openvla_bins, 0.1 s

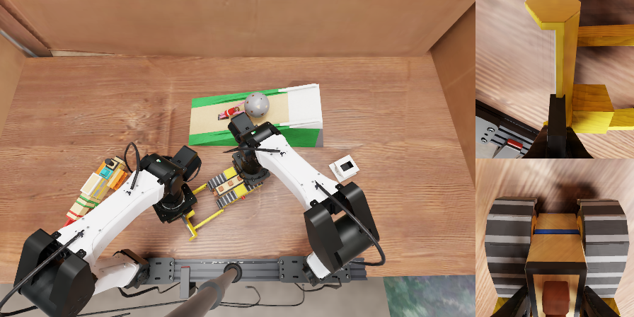R 22 51 799, -16 40 90, 51 82 -27, 31. L -160 158 755, 2 55 83, 82 -48 30, 8. Camera 850, 0 -33 -95

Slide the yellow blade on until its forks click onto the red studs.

128 128 128 128 128 128 0 129 128 128 128 127 128 0
